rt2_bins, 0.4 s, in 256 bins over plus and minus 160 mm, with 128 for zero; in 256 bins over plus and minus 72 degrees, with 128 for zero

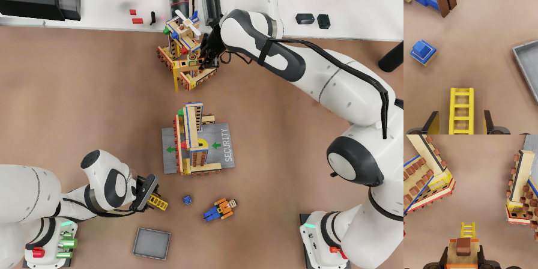R 574 -32 319, -2 40 -91, -98 -20 -7, 32. L 100 142 70, -22 -43 -88, -89 46 0, 52. Camera -12 -4 1117, 35 -4 -93, 0 -100 4

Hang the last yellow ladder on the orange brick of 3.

0 128 128 128 128 128 128 254 122 114 102 128 128 127 108
